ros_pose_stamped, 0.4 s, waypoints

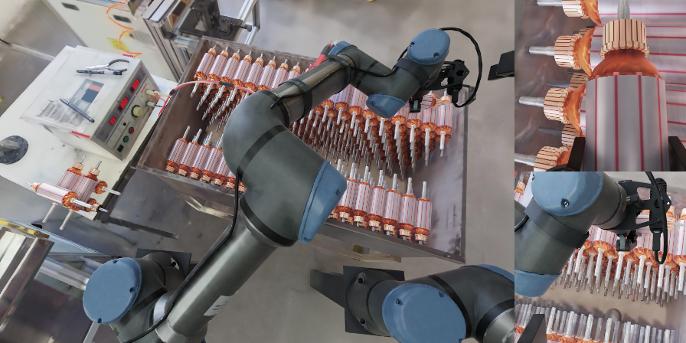R 373 -375 484, 51 -2 -86, -3 -100 1, 88. L 606 -451 111, 22 -42 -88, -96 7 -27, 48. Camera 82 -8 793, 34 7 -94, 8 -100 -4
right_pose: {position: {x: 0.3728, y: -0.3750, z: 0.4838}, orientation: {x: 0.965, y: -0.014, z: 0.264, w: 0.006}}
right_gripper: {position: 0.0876}
left_pose: {position: {x: 0.6057, y: -0.4514, z: 0.1114}, orientation: {x: 0.641, y: -0.728, z: 0.237, w: 0.057}}
left_gripper: {position: 0.0478}

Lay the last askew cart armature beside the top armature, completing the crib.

left_pose: {position: {x: 0.6055, y: -0.4515, z: 0.1146}, orientation: {x: 0.641, y: -0.728, z: 0.237, w: 0.056}}
left_gripper: {position: 0.0079}
